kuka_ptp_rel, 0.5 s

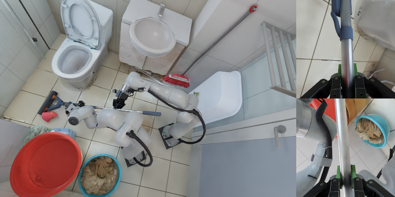R joints 18 9 20 -109 64 98 6, 313 305 517, -61 68 -41, -16 -61 -78, 21. L joints 13 11 27 -130 -66 141 10, 510 528 297, 57 -19 -80, 80 -8 59, 21. Camera 27 414 1599, 26 -34 -90, -37 -90 24

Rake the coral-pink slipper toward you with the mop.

R: PTP_REL {A1 -0.94, A2 -11.06, A3 -1.79, A4 -6.63, A5 1.04, A6 -5.00, A7 5.43}
R: GRIP(0.0)
L: PTP_REL {A1 -1.17, A2 -12.31, A3 -0.69, A4 -10.20, A5 9.85, A6 1.46, A7 -9.00}
L: GRIP(0.0)
